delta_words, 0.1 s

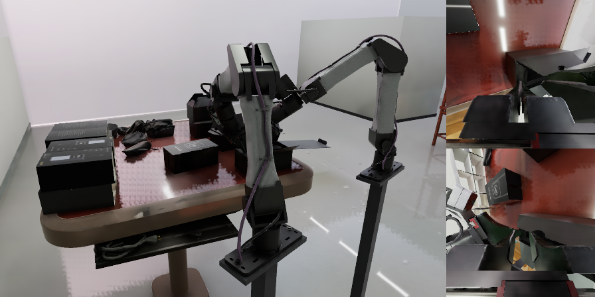R 103 352 1037, -75 62 26, 67 68 30, 32. L 65 382 997, 27 85 46, 81 -45 38, 0. Camera 469, 0 36 93, 100 1 0

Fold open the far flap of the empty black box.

R left 1 down 4 away 2 tipaway 1 cw 1 close 1 L right 11 down 13 near 9 tipnear 3 cw 1 tipright 2
